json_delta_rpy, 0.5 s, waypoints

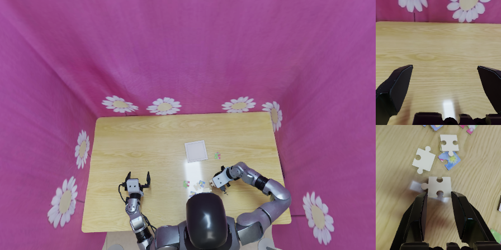R 213 -89 45, -10 53 -84, 91 39 13, 28. L 271 278 100, 94 -9 -31, -9 -100 2, 82. Camera 53 55 1151, 39 -3 -92, -9 -100 -1

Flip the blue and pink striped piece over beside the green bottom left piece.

{"right": {"position": {"x": 72.8, "y": -39.4, "z": 15.6}, "rotation": {"roll": -30.1, "pitch": -17.5, "yaw": 13.6}, "grip": 0.20}, "left": {"position": {"x": 0.2, "y": -0.1, "z": -0.1}}}
